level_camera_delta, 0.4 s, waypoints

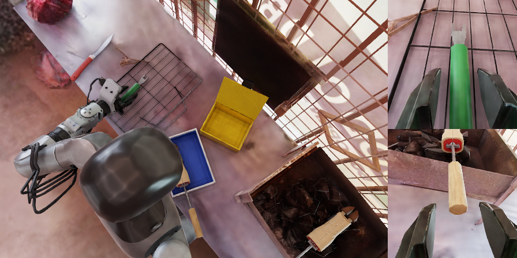R 153 693 -188, 80 31 51, 58 -21 -79, 41. L -206 854 345, 59 49 65, 75 -1 -66, 36. Camera 867, 0 97 25, 100 0 0

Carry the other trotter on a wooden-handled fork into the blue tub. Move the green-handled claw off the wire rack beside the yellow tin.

R515505508501500500501 L500500500500500500501
